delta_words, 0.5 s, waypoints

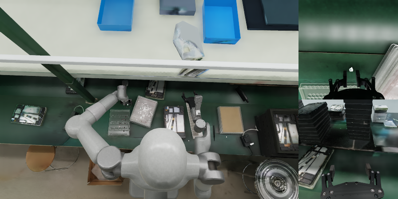R 277 1084 388, -11 29 95, 99 -1 12, 71. L -187 1255 364, 0 100 0, 100 0 5, 20. Camera 1282, -1 95 30, 100 1 0

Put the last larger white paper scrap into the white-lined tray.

L down 19 tipaway 0 open 1
